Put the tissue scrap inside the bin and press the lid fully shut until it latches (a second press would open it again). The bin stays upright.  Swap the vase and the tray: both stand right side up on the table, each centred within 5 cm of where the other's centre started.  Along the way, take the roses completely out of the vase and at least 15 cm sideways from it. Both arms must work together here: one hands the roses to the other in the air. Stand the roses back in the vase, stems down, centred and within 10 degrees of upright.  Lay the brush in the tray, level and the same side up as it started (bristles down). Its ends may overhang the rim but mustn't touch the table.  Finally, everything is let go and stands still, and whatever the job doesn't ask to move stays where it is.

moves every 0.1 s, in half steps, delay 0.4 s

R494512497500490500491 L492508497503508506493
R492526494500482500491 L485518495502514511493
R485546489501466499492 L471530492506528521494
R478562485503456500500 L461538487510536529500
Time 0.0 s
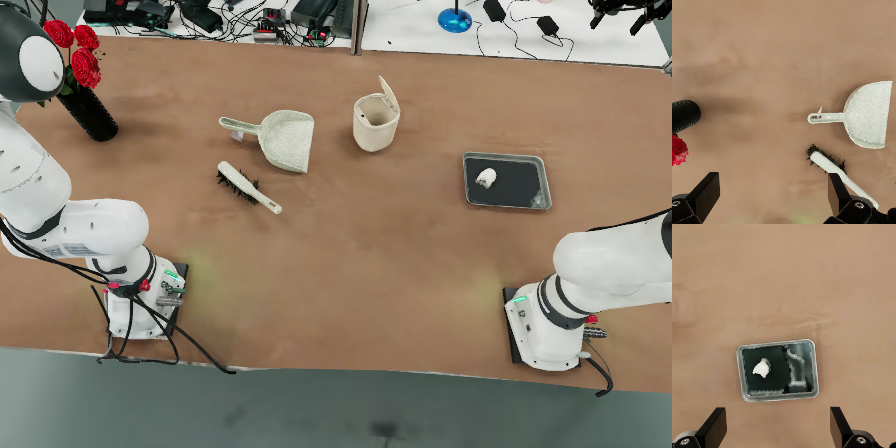C563 R656640446496600502599504485085e643585329 L394633472501600498600499494085e381589359

R474570480504448499500 L456542478511542533500
R471572475504446499500 L455540468511544536500
R472568469506446497500 L451538461513546537500
R472564463506444497500 L449538460511546539500
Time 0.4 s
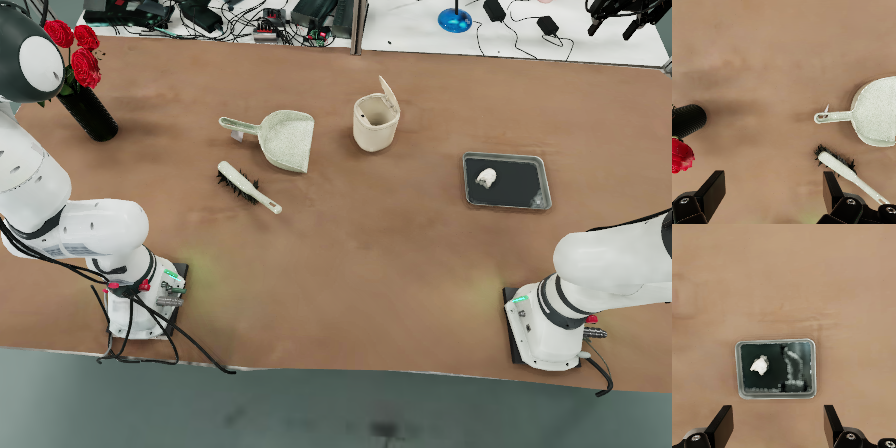C563 R655645446495600500600505497076e643585328 L392637473495600499599504485078e381588357

R473562462506444497500 L449538460511546539500
R473562462506444497500 L449540460508546539500
R475562464507444496500 L449540462507546540500
R475562464507444496500 L449540462504546540500
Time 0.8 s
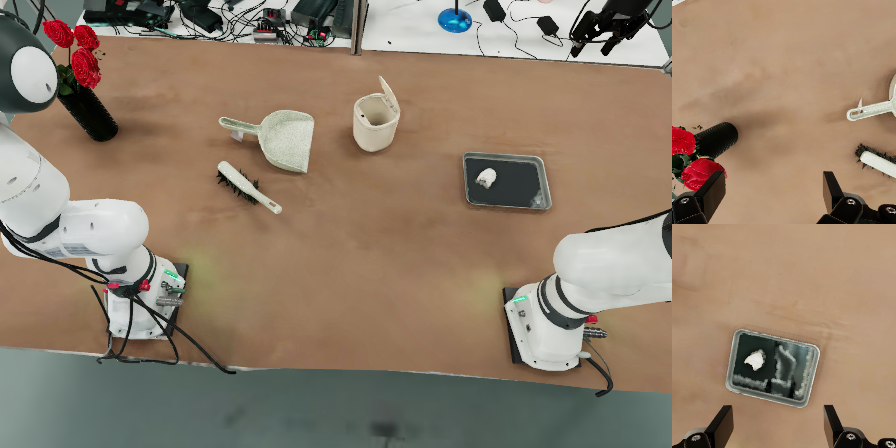C563 R652657445495600499597505524076e643585327 L386645472480598506591521465078e382587350

R477562464507444496500 L451538464503544541500
R477562464507442496500 L452536465501544543500
R479562465507442496500 L453534467501544543500
R479562465507442496500 L456534467498542542500
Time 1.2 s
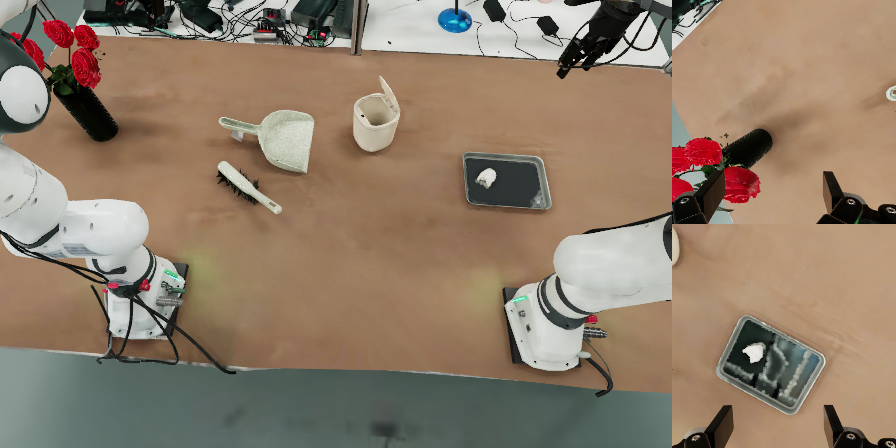C563 R647670442494600498585506552076e642584325 L378653469463592514575539446078e383585341

R482562465507444496500 L455532466497542544500
R482560465507444496500 L456532467497540544500
R483560467507444496500 L456530467494540544500
R482560468507442496500 L455530468492538545500
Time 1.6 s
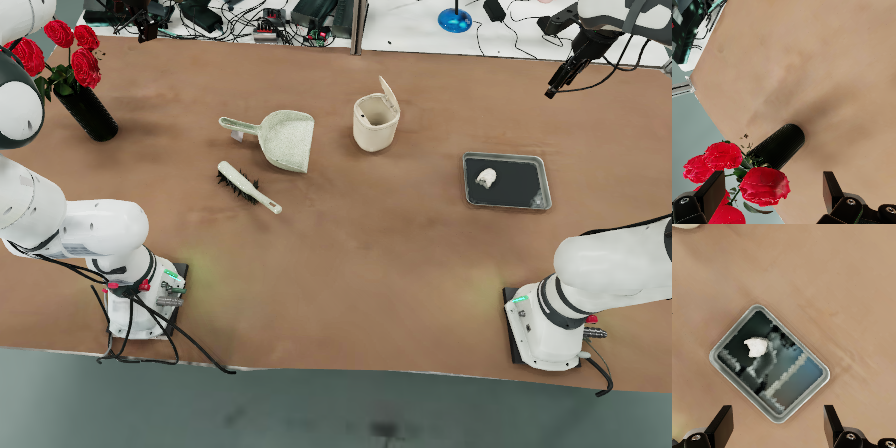C563 R643681439494600498567505574076e642584324 L371661467449583522553551432078e384585336

R482560468507442496500 L455528468491536546500
R481560471507442496500 L455528471491534546500
R483562472506442497500 L454528474490532545500
R483564475504444496500 L454528474490532545500
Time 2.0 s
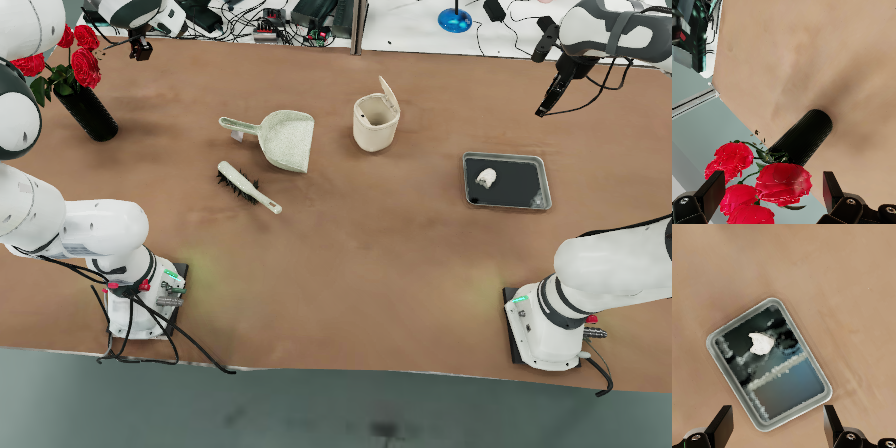C563 R640691436494600498548505588076e642584324 L366667464438573528532556423078e384585333

R483566478504444496500 L456528475488528546500
R482570481504444496500 L457528477488528546500
R481574482503442497500 L458532478488524546500
R481576485503442497500 L458534481487522548500
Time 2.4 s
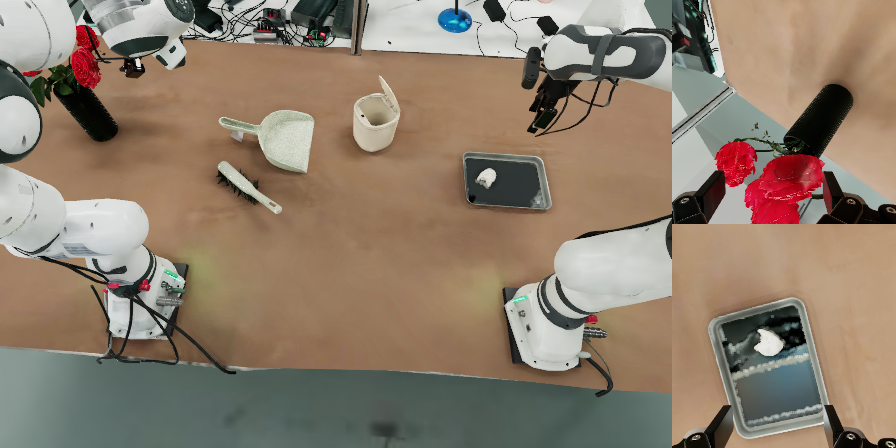C563 R635701432495600498519503598076e641584325 L358675461426558534503553415078e385585332

R481578485503442497500 L455538484485518549500
R482578487503442497500 L457540488485518549500
R481576485503444497500 L459544491484516550500
R482574487504444499500 L461544493484514550500
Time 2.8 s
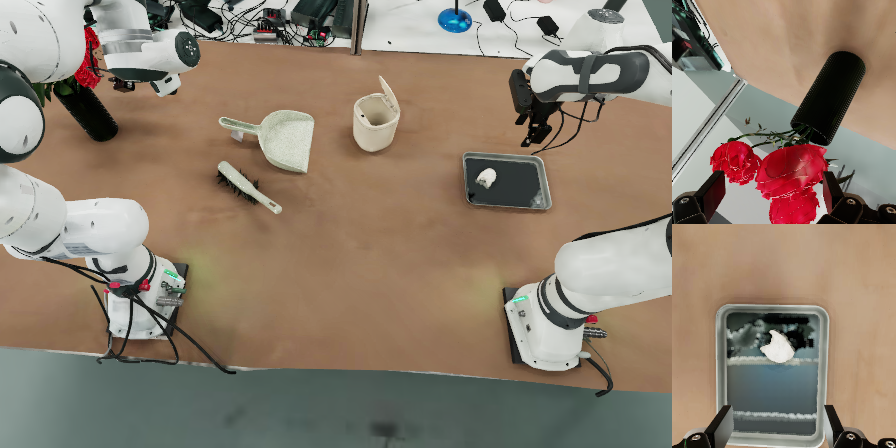C563 R632710429495600498495502600076e641585327 L353680458420545540482546413078e385585334

R485562489504452499500 L461546493484512550500
R488550492501460499500 L465542494485512546500
R490532495501472499500 L475534499489508535500
R494518500501482499500 L479528501492508529500
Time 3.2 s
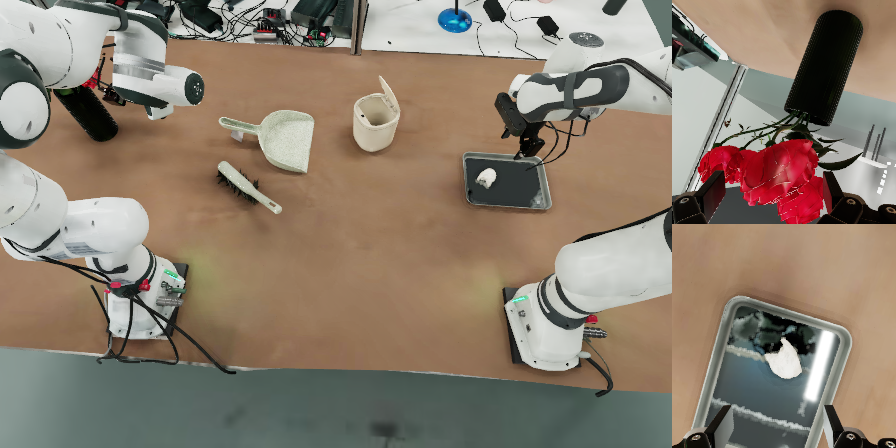C563 R628723426496600498465501594076e640586332 L345687455414526543464528411078e384585343

R497508503503490497500 L481518503493508525500
R500502503503494497500 L483512502495508524500
R500500503503494497500 L484510501495506521500
R500502503503494497500 L489508500496506520500
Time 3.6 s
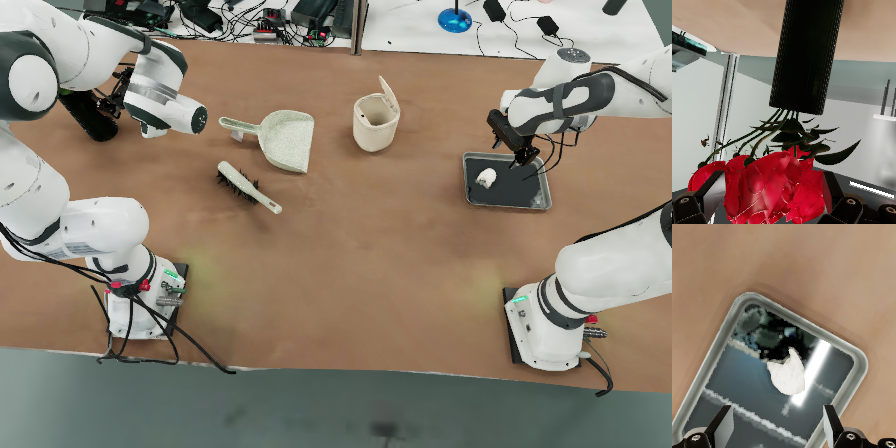C563 R627728425496600497454501589076e640586336 L341693453411514544457513411078e383587353

R500502503503494497500 L490508501496506517500
L489508500496506517500
L487508501495506518500
L489506500496506517500
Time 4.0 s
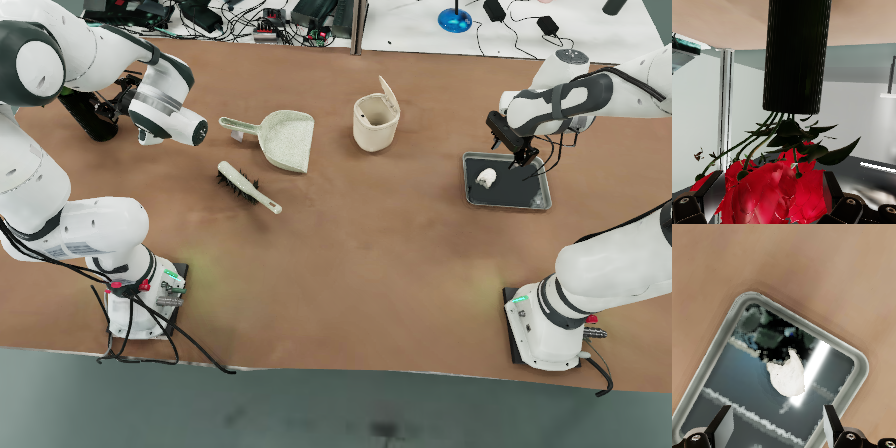C563 R627728425496600497453501588076e639586336 L339695453411508545455507411078e382589359

L490504501498506513500
L494500503500504508500
L496496504501504504500
L496492504
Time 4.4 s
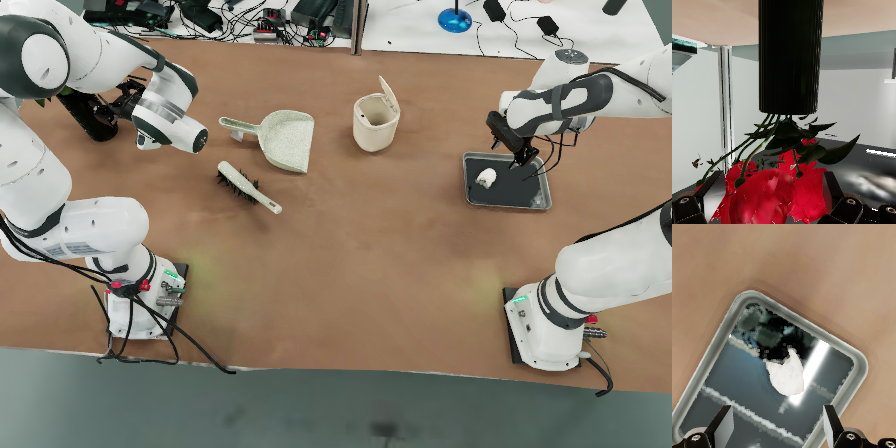C563 R627728425497600498452500588076e639586336 L338697452412503547454501411078e381591363

L497490506
L497490506
L497490506
L497490506
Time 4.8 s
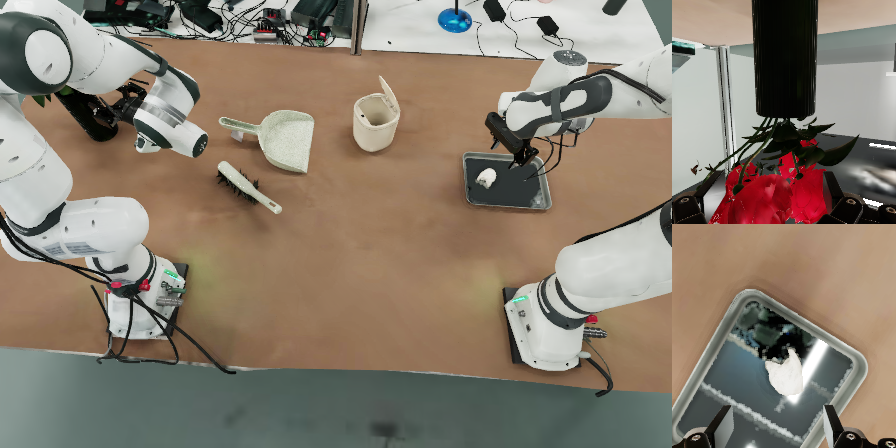C563 R627728425497600498451500587076e639586336 L337698452412502547453499412078e380591365

L497490506
L497492503
L497494500
L497496497
L499496499
L499496499
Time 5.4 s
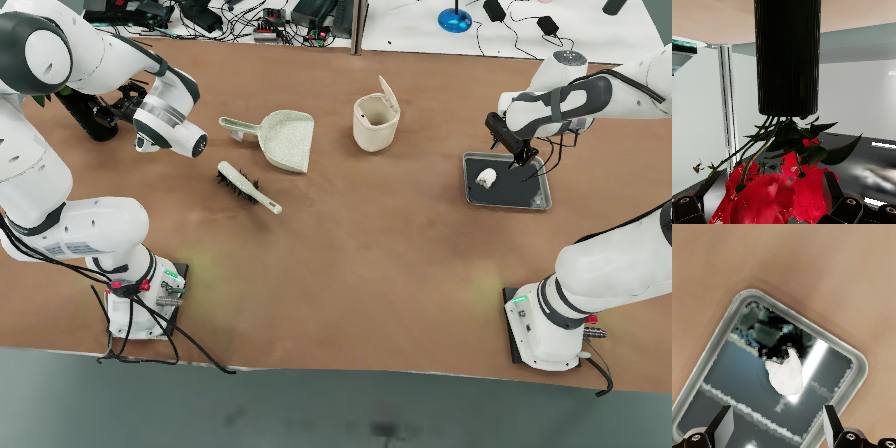C563 R627728425497600498451500587076e639586336 L337698453412501548452499412078e380591365

L499496496
L499496496
L499498496
L499498496
L499498496
L499498496
L499498496
R500526503 L474498507
R501552504 L450500519
R501578504 L424502529
R501596504 L409508534
R501602504 L408514541
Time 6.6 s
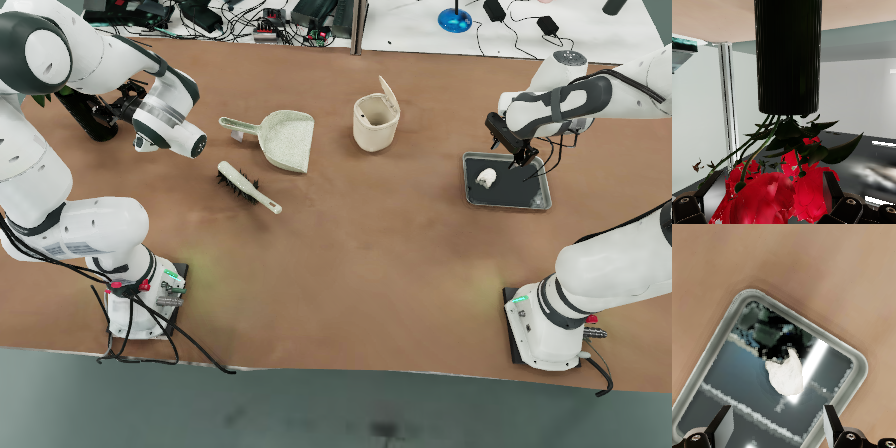C563 R627729425497600499451500587076e639587339 L336697453413500549451499413078e379592365

R504578504 L433516537
R503562506 L437518541
R502546509 L437520550
R502542511 L427520556
